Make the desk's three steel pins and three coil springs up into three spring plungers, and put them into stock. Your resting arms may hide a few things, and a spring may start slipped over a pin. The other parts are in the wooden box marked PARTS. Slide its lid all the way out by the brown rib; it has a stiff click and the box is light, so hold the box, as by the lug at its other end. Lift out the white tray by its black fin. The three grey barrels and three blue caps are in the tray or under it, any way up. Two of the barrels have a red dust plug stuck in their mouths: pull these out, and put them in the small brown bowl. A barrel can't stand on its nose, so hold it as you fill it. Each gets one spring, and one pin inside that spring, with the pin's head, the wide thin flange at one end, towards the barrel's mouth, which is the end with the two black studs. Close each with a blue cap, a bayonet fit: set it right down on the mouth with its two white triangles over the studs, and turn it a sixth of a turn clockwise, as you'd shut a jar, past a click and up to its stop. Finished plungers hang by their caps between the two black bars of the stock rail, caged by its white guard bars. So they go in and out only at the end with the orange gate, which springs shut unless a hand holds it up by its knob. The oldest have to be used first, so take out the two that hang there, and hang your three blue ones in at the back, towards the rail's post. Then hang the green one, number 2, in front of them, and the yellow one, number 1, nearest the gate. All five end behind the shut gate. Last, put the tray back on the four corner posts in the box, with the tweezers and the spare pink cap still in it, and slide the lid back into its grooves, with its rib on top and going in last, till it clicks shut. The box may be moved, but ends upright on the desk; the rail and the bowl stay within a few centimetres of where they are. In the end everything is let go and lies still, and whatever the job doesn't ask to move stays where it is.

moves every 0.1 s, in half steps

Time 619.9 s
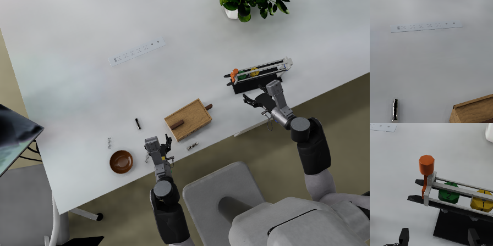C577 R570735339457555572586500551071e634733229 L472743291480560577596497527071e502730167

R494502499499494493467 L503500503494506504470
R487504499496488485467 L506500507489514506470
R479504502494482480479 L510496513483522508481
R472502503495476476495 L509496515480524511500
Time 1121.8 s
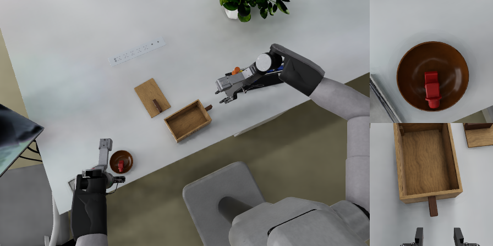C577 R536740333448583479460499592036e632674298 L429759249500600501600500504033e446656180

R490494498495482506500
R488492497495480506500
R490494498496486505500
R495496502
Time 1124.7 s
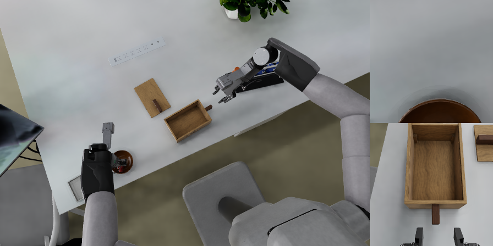C577 R534739332448580470450500586036e627672299 L428772265500600492599501511020e450661207

L504502500500500500490
L504502500500502500490
L505502498
L504502500
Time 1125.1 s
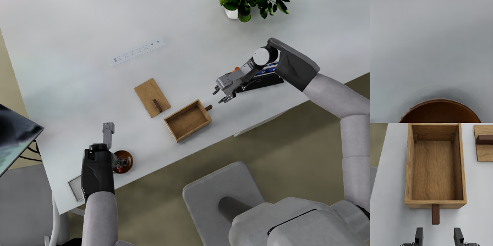C577 R534739332448580470450500586036e627672299 L428772265500600492599501511020e450661207

L504500500
L504500500
L504502500
L504502500
L504500500
L504502500
L504502500
L504500500
L504502500
L504502500
L504500500
L504502500
L504502500
L504500500
L504502500
L504502500
L504500500
L504502500
L504502500
L504500500
L504500500
L504502500
L504502500
L504494500
L505488498
L506486505501488498490
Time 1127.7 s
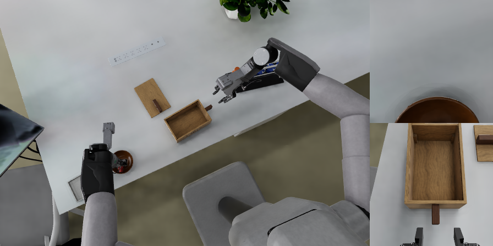C577 R534739332448580470450500586036e627672299 L428771265500600492599500511019e450660207

L507488510500474500490
L509494515500470500490
L511500516500468500490
L511502516500466500490
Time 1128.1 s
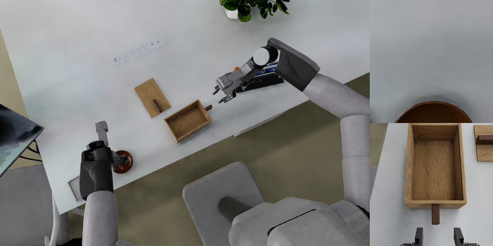C577 R534739332448580470450500586036e627672299 L430770267502600493593500536019e450662208

L512502516500468500490e508498521
L510502517500468500490e508498521
L505498518497468501490
L503502517500470500490
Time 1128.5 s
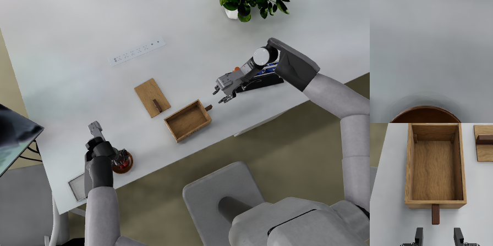C577 R534739332448580470450500586036e627672299 L431769270504600493583501556019e451663210

L512508516501474498490
L514510508502474495490e524668452
L505514498502478495490e525628469
L496518489501480494490e518582480
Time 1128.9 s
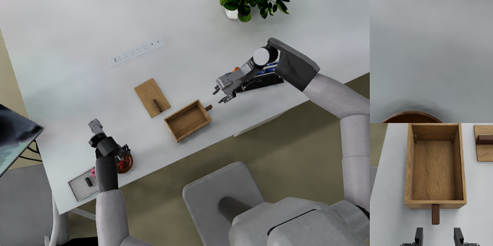C577 R534739332448580470450500586036e627672299 L432770274503600493576502565019e452683205

L498522486501488494490e509536491
L504514495
L504504502
hold
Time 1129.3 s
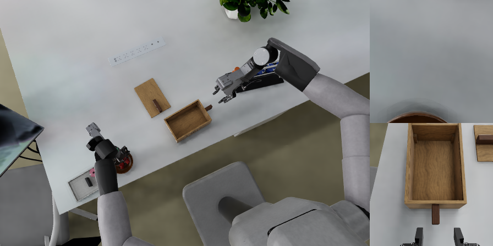C577 R534739332448580470450500586036e627672299 L432772273506600494574500567019e453687204

hold
L502502501500500500514
L502502501500500500508
hold
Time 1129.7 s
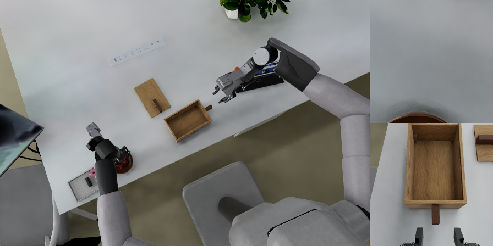C577 R534739332448580470450500586036e627672299 L432772273506600494574500567028e453687204

hold
hold
hold
L502492501506506505500
L502482501511512509500
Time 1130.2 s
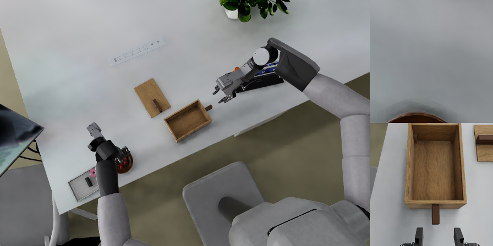C577 R534739332448580470450500586036e627672299 L432771273503600496576500565027e453687201

L500466500518516514500
L499458502525520518500e476468426
L488462482526518516500e476462411
L471470461523516517500
